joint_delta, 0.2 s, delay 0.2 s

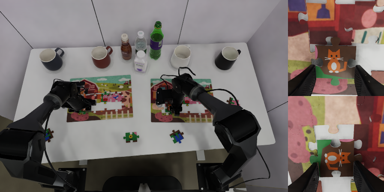R joints 24 109 -70 0 59 -63, 301 -154 19, -8 1 -100, 100 -5 -8, 43. L joints -7 98 -58 0 54 -13, 297 265 20, -2 -2 -100, 6 -100 2, 49. Camera 11 -3 848, 39 -2 -92, -3 -100 1

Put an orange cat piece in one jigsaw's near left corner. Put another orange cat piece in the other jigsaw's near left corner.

R522510488508501512489 L511514484502501510489
